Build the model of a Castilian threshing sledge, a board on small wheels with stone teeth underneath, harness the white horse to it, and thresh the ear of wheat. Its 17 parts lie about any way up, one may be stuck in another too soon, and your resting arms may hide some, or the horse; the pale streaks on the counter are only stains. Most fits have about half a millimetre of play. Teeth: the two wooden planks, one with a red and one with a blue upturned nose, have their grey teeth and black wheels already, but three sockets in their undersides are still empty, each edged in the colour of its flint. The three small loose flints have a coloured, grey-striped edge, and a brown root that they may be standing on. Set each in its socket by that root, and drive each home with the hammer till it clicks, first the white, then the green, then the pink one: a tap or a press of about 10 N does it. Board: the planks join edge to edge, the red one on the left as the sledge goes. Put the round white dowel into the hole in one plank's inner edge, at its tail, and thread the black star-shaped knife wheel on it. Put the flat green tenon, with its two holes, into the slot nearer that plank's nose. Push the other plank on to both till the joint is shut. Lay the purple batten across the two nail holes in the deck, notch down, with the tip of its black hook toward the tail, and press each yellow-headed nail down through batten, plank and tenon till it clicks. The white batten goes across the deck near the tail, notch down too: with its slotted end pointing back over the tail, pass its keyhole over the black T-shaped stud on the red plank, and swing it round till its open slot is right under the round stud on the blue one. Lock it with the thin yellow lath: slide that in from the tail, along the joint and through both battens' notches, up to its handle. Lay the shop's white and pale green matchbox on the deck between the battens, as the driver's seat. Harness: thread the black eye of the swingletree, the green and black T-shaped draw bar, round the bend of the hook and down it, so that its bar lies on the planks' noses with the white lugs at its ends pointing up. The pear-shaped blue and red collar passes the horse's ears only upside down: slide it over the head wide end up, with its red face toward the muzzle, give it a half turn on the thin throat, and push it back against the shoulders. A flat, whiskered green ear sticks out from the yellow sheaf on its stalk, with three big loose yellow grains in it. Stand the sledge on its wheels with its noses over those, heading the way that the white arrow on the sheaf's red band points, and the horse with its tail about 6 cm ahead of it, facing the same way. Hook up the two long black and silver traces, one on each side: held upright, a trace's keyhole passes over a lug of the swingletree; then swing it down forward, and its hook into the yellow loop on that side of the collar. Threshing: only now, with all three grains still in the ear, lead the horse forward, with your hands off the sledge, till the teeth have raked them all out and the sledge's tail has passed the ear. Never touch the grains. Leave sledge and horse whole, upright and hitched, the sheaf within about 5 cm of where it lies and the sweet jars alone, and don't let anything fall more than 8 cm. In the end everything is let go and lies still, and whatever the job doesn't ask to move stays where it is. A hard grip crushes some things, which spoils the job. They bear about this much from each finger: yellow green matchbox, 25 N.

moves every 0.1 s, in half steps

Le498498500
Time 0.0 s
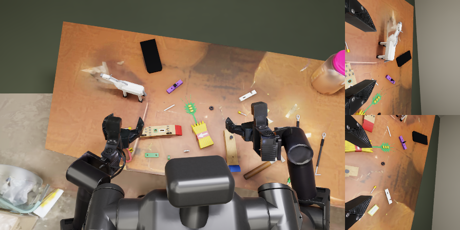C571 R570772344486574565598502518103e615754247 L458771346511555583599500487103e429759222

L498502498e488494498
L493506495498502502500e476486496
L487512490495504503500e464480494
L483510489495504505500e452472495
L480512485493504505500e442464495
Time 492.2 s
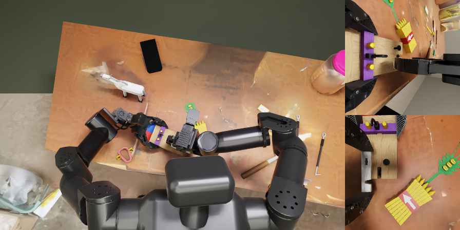C571 R513818321498600506594504466091e596731309 L497823331581551471466500406092e420749283

R500500500518496489490
R500500500516498488490
R500500500516500488490
R498500498516498488490e452482523
R498502498509498493490e464474525
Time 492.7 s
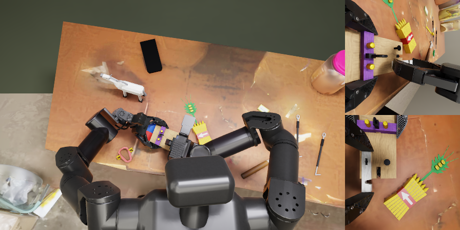C571 R514819321507598519594500466091e588730312 L498823331581551471466500406092e420749283

hold
R498500500
hold
R498504500e490484511
R498506500e486482512
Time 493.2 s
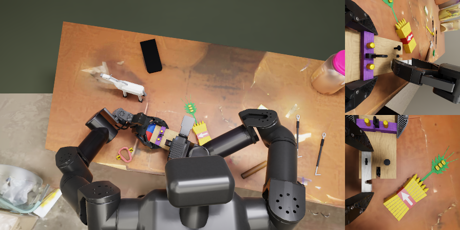C571 R514819321508598520594499466091e585727314 L498823331581551471466500406092e420749283

R498502500
R498502500
R498504500
R498504498
R498504498e491490507
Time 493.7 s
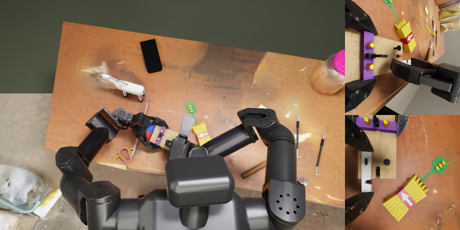C571 R514821321508597521594499467091e584726315 L498823331581551471466500406092e420749283

R498506498e491488509
hold
R498504500
R498506500
R498506498
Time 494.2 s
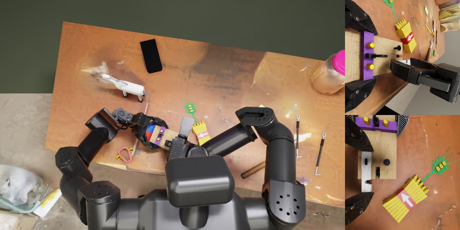C571 R513821322508597521594499467091e583725316 L497823331581551471466500406092e420749283

R500506498
R500506498
R500506498
R500506498
R500504498
R500504498
R500504498
R500504498
R500504498
R500504498
R500504498
R500504498
R500504498
R500504498500496500490
R502502498500494500490
R500502500500490500490
R500502500500490500490
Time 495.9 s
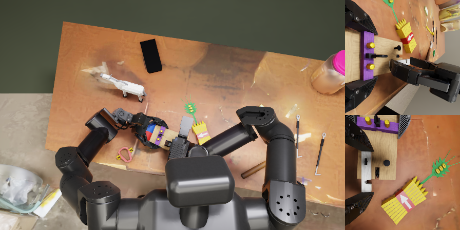C571 R513821322507597521596499471091e583724316 L497823331581551471466500406092e420749283

R500500500500488500490
R500500500500488500490
R500500500500484500490
R500500502500480500490
R499500504500476500490
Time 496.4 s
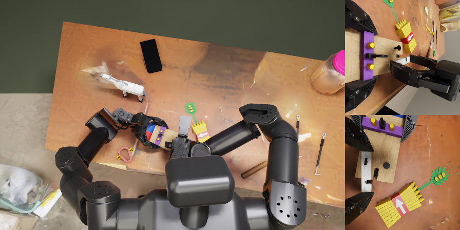C571 R513821322505597522598499482091e585721317 L497823331581551471466500406092e420749283

R499500504500472500490
R497500504500468500490
R497500506500464500490
R497500506500460500490
R495500505500460500490e512478504
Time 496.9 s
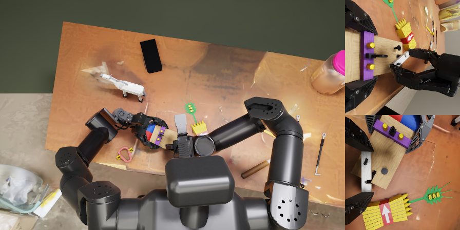C571 R512821324497597523599499516091e587713320 L497823331581551471466500406092e420749283

R495500505500462500490e510484502
R493502505498464502490
R493500505498462502490
R493500505500462500490
R491500503502462500490
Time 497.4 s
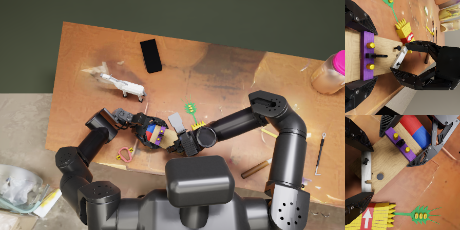C571 R511821326490598520589500545091e587707321 L497823331581551471466500406092e420749283

R491500503500460500490e493486503
R491500503500462500490e493490503
R490500500500466500490
R492500499500478500490
R492500499500476500490
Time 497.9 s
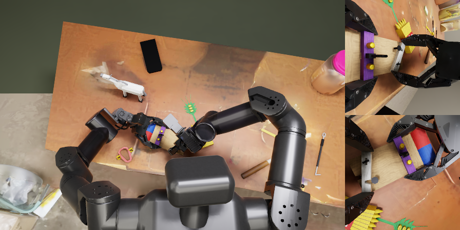C571 R510821327484597516570499571091e585703322 L498823331581551471466500406092e420749283

R490502498500466500490e491496503
R492500499500476500490e498506500
R490500496498480502490
R490502496498472502490
R490500496500470500490
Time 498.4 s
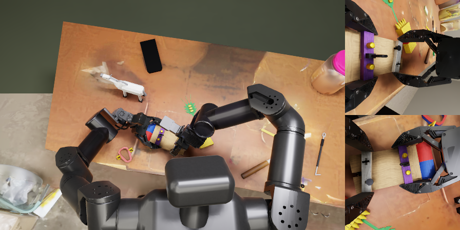C571 R509821327481597512553500585091e583701322 L498823331581551471466500406092e420749283

R490500496500474500490
R490500496500478500490e498510500
R492500497500480500490e502516498
R491502495498484502490
R493502495498486502490
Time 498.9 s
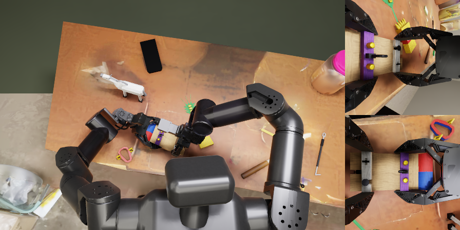C571 R508821327479597508535500594091e582701322 L498823331581551471466500406092e420749283

R493500495500488500490
R500500500500500500490
R500500500500500500490
hold
hold
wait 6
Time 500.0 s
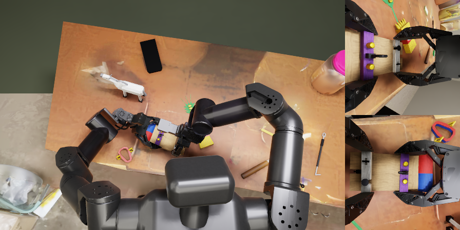C571 R507821327479598507532500595091e581701323 L498823331581551471466500406092e420749283

R498500498500500500514
R498500498500500500511
R498500500500500500509
hold
hold
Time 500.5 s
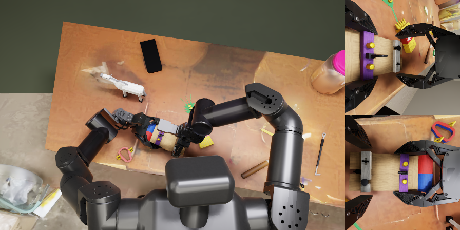C571 R507821327479598507532500595101e581701323 L498823331581551471466500406092e420749283

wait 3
R502478498
R507456497
R506450503
R503456505
R501476504e514498498
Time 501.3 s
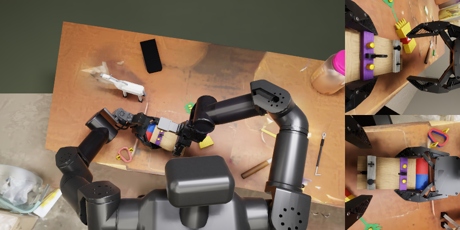C571 R508813326479598507532500595101e584695323 L498823331581551471466500406092e420749283

R499490504e512508498
hold
hold
hold
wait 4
R514500500
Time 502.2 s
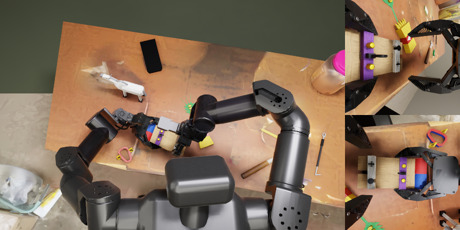C571 R508812327479597507532500595101e586696322 L498823331581551471466500406092e420749283

R524500500
R531500499
R530500501
R530500501
R531498499
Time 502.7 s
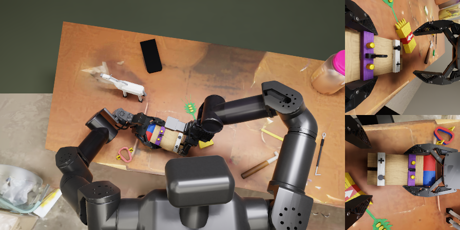C571 R515812327479598507532500595101e591696321 L498823331581551471466500406092e420749283

R522498499500502500500
R522498501e528504492
R524498500e530504490
R527500498
R529500496500502502500
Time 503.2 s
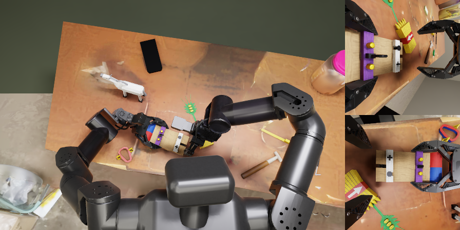C571 R522812327479597508533500594101e598696319 L498823331581551471466500406092e420749283

R531500499
R531500499
R522498499
R522498499
R524498500
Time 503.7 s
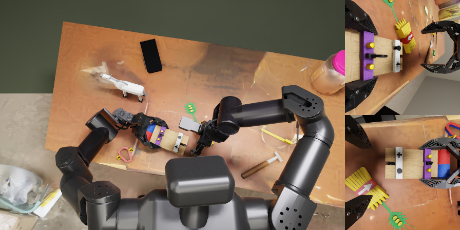C571 R529812327479597508533500594101e605695316 L498823331581551471466500406092e420749283

R530500501500502500500
R530498501
R528498500
R528498500
R524500500
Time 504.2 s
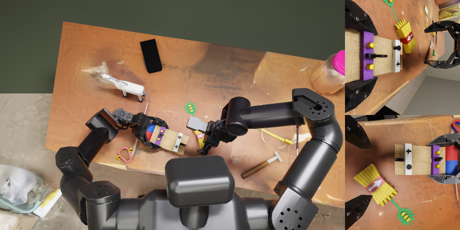C571 R536812327479597508534500594101e611694312 L498823331581551471466500406092e420749283

R524500500500502500500
R526498500
R529498498
R528498500500502502500
R531498499
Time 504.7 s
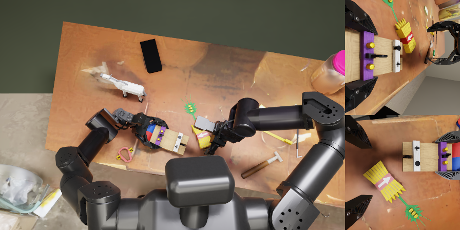C571 R543812327478597508535500594101e616693309 L498823331581551471466500406092e420749283

R530498501
R522498499
R522498499
R524498500
R528500500500502500500
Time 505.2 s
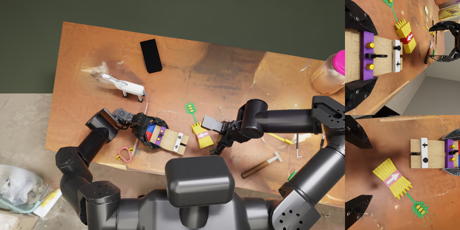C571 R550812327478597508536500593101e622692304 L498823331581551471466500406092e420749283

R528500500
R529498498
R528498500500502500500
R522498499
R522498499
